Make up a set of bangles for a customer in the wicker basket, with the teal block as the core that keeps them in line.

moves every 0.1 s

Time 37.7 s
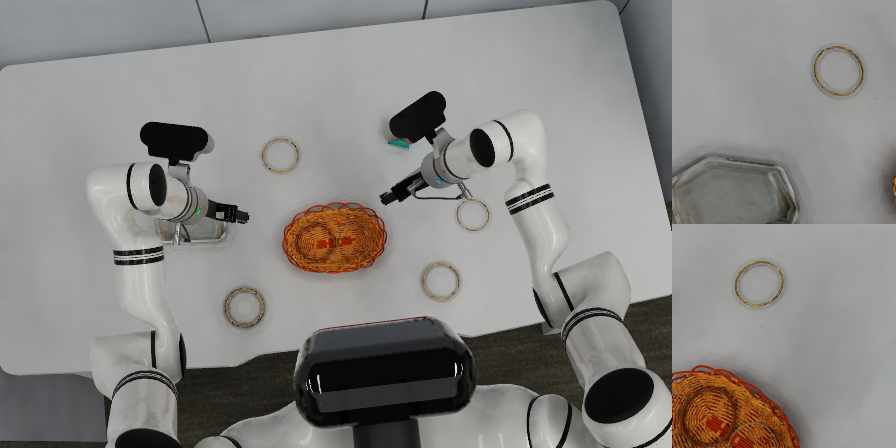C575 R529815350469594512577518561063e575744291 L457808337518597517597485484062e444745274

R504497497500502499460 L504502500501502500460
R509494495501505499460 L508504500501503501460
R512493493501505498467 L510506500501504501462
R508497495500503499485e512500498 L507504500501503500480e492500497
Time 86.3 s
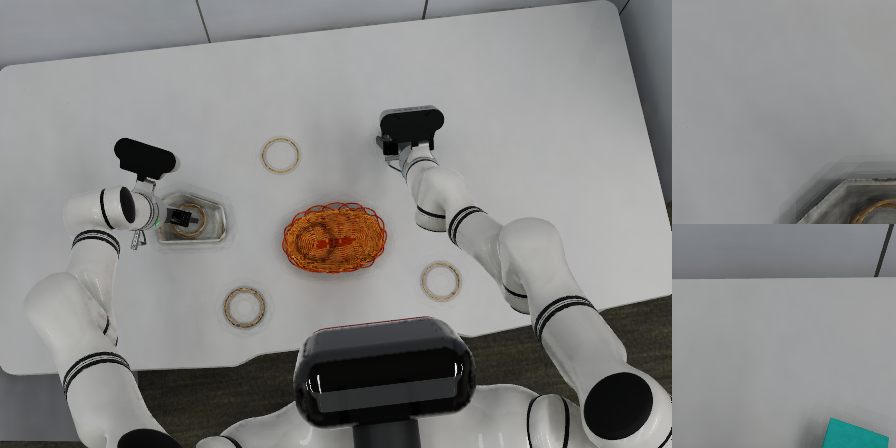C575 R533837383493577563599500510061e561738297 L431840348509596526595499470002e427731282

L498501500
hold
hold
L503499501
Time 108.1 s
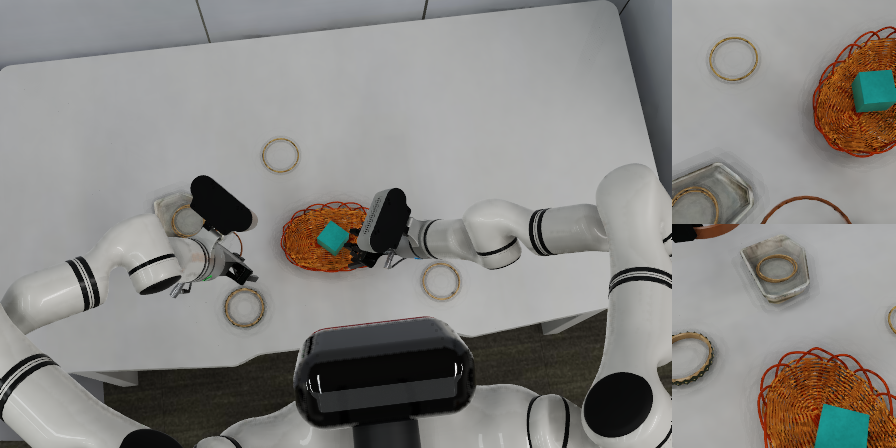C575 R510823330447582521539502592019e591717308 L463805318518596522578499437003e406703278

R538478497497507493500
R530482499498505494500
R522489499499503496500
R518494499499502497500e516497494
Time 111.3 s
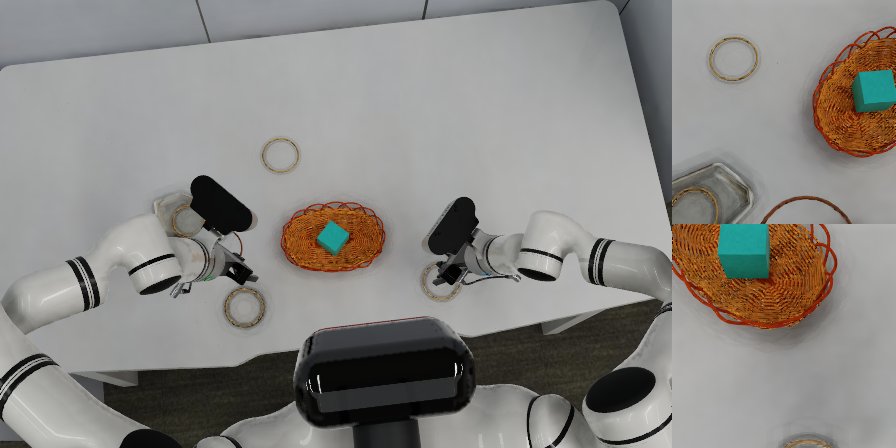C575 R549836323475595518560500580018e610727291 L463805318518596522578499437003e406703278

R504505498499501499500
R504504499
R503503499
R502502499
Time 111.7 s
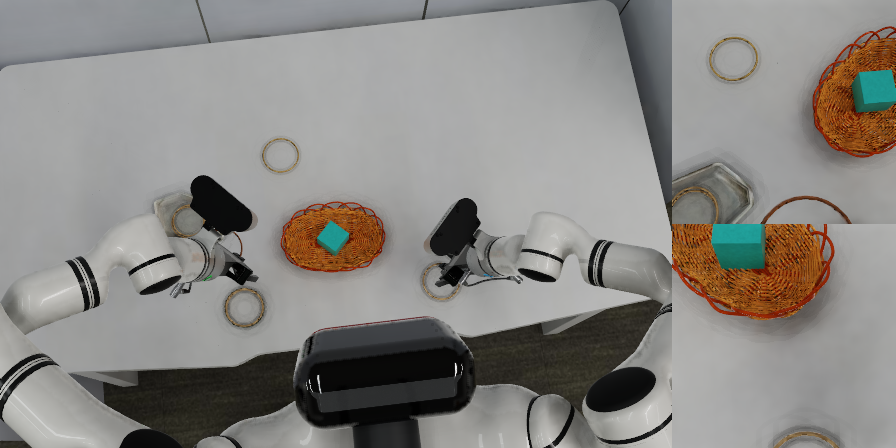C575 R550837323476596517560501580018e610727291 L463805318518596522578499437003e406703278

R502503499500501499500
R502503499
R502503499
R502503500
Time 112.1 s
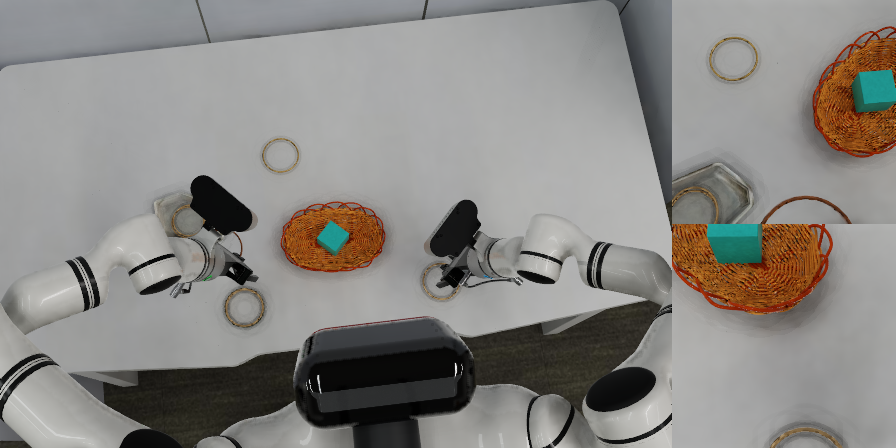C575 R550838322477596518561500579018e610728290 L463805318518596522578499437003e406703278

R502503500499501499500
R501503499
R501503499
R501504499
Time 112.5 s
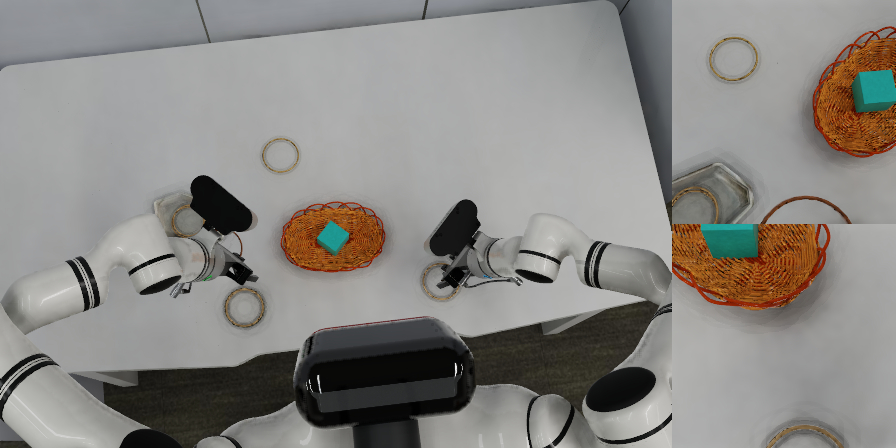C575 R551839322478596517562500578018e609729291 L463805318518596522578499437003e406703278

R501504500
R500503499
R500503499e500505495
R500502499e500505495
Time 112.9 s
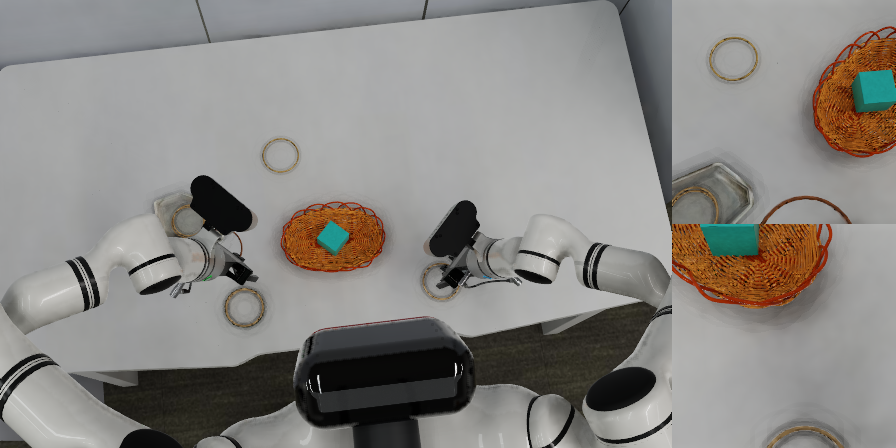C575 R551840322478596517562500579018e609730290 L463805318518596522578499437003e406703278

R501501499
hold
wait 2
R500502500
R500503500
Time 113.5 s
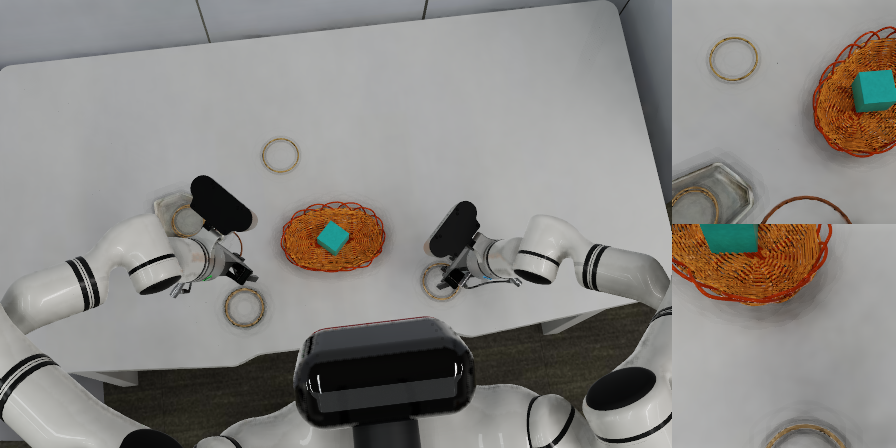C575 R551841322478596517562500579018e609730289 L463805318518596522578499437003e406703278

R500502500
R500502500
R500503500
R500502500
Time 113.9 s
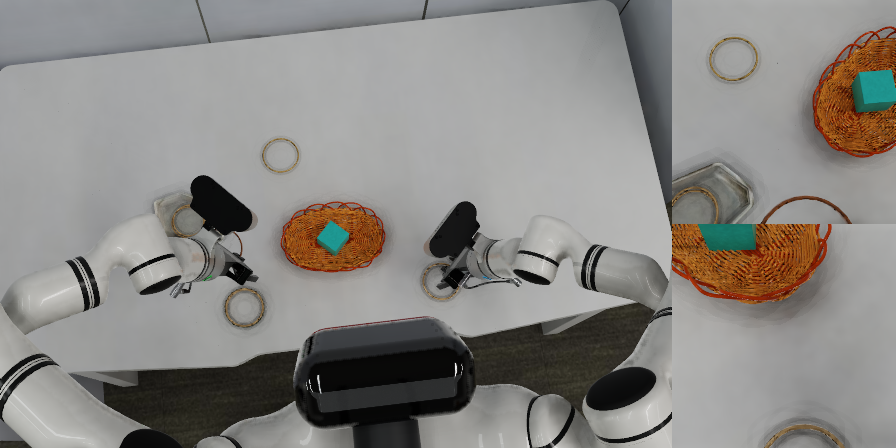C575 R551842322478596517562500579018e609731289 L463805318518596522578499437003e406703278

R500502499
R500503499
R500503500
R500502500
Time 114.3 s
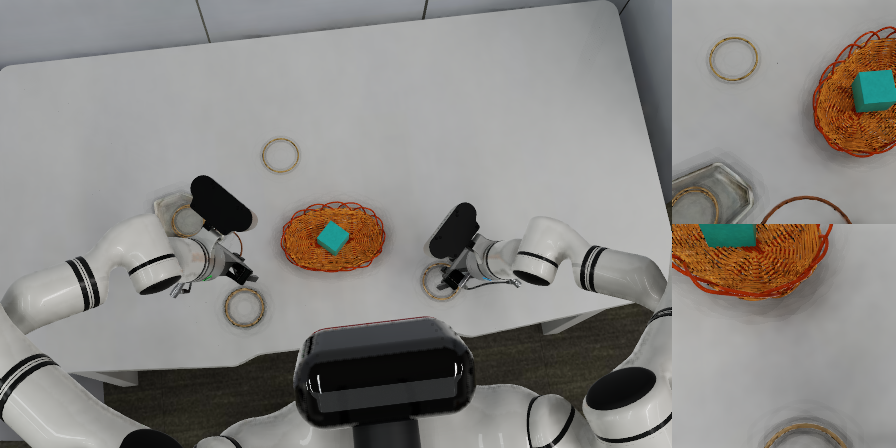C575 R551843322478596517562500579018e608731289 L463805318518596522578499437003e406703278

R500502500
R499502500
R500502500
hold
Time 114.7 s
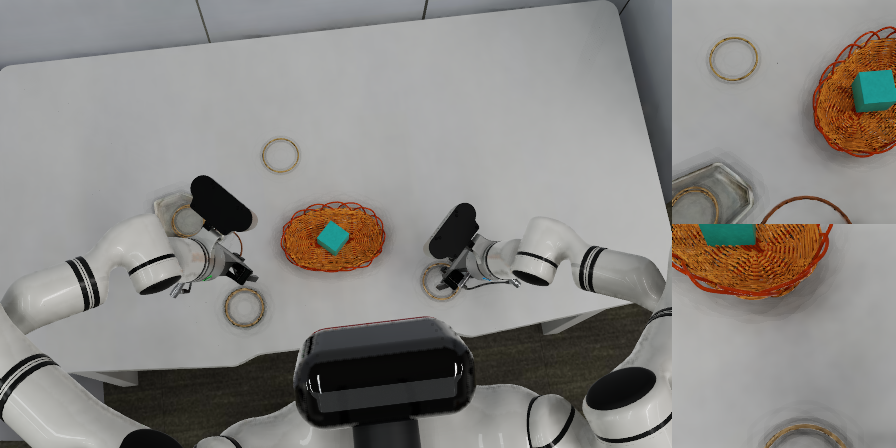C575 R551843322478596517562500579017e608732289 L463805318518596522578499437003e406703278

hold
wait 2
R500500499500500500492
R500500499500500500492
R500501500500500500495
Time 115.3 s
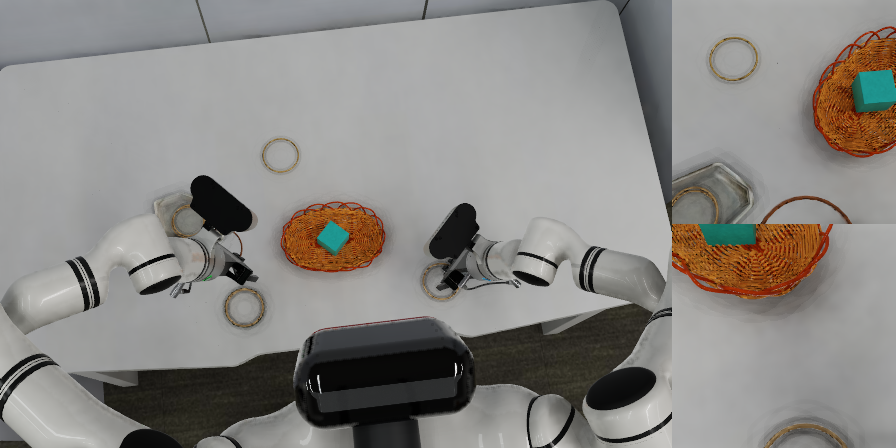C575 R551843322478596517562500579010e608732289 L463805318518596522578499437003e406703278

R500502500
hold
R499501500500500500491
R500501500500500500492
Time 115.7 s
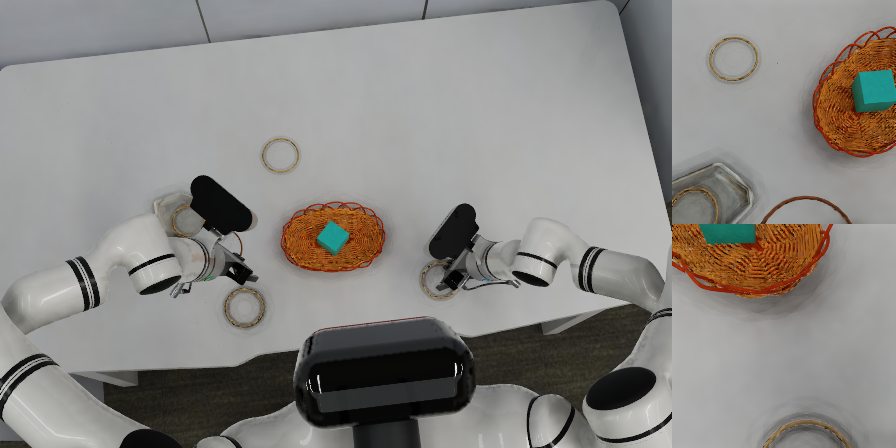C575 R551844322478596517562500579005e608732289 L463805318518596522578499437003e406703278

hold
hold
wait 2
R500496500
R500492500
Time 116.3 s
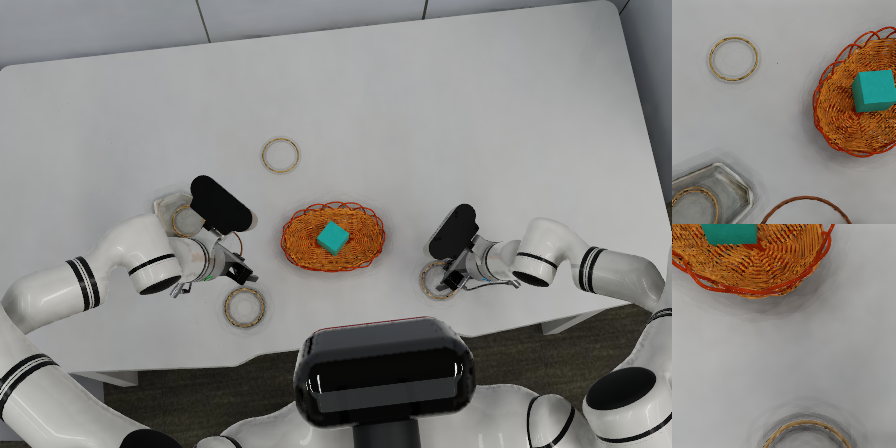C575 R551843322478596517562500579005e608731289 L463805318518596522578499437003e406703278

R493485503
R487479507
R473474513
R465473515
